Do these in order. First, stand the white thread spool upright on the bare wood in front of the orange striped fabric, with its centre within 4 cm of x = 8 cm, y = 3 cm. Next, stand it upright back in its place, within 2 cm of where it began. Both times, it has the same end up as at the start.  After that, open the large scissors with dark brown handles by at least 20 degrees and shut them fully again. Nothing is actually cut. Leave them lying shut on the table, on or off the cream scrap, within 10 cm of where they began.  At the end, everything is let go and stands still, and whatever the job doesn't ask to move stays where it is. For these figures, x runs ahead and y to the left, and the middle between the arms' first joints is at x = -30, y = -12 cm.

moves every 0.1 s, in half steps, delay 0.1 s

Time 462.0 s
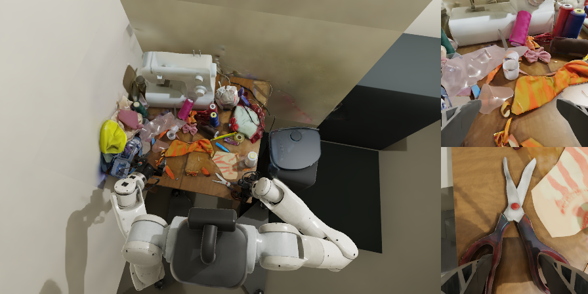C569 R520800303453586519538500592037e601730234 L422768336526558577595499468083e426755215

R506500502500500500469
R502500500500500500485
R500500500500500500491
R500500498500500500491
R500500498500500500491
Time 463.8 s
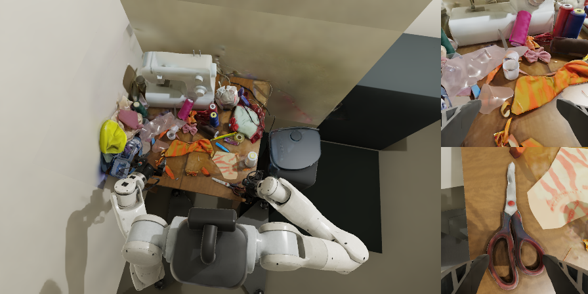C569 R525788301453586518539502592069e606720233 L422768336526558577595499468083e426755215

R516432495502498498512
R512452495
R506476498e510466503
R502492500e508478505
hold
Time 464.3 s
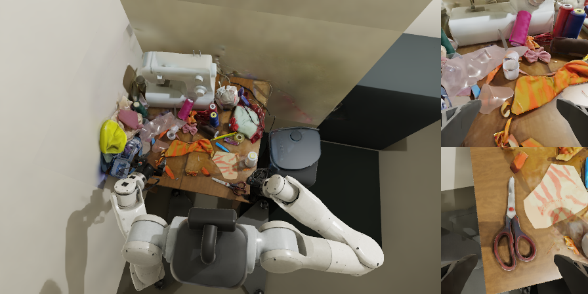C569 R527778300454587519538501592081e610710233 L422768336526558577595499468083e426755215

hold
hold
hold
hold
hold
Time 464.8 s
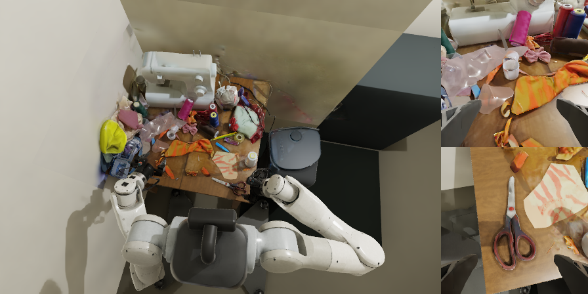C569 R527778300454587519538500592081e610710233 L422768336526558577595499468083e426755215

hold
hold
hold
hold
hold
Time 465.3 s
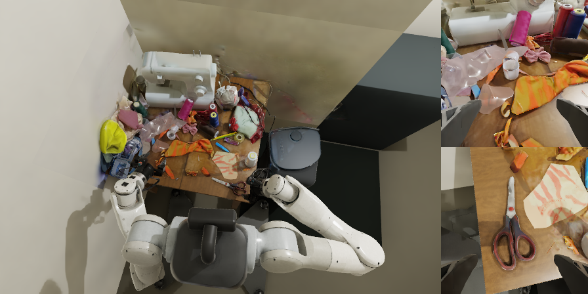C569 R527778300454587519538500592081e610710233 L422768336526558577595499468083e426755215

hold
hold
hold
hold
hold
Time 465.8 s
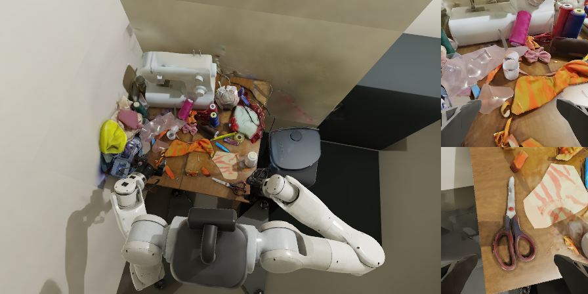C569 R527778300454587519538500592081e610710233 L422768336526558577595499468083e426755215

done
